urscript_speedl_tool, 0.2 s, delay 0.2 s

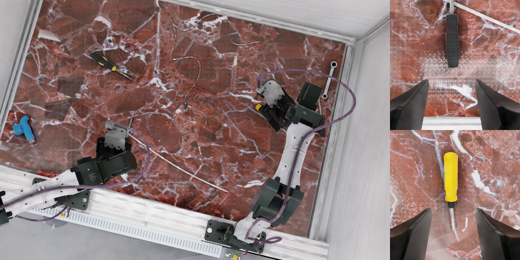R 261 1307 179, -35 88 34, 69 0 72, 51. L -254 1309 36, 10 88 47, 97 1 -23, 50. Camera 1401, 0 100 9, 100 0 0

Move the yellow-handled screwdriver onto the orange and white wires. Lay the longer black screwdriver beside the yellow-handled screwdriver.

speedl(in_tool([-0.002, -0.001, 0.003, 0.00, 0.00, 0.00]), a=5) # right
rq_move(110) # right
speedl(in_tool([-0.001, -0.002, 0.001, 0.00, 0.00, 0.00]), a=5) # left
rq_move(112) # left
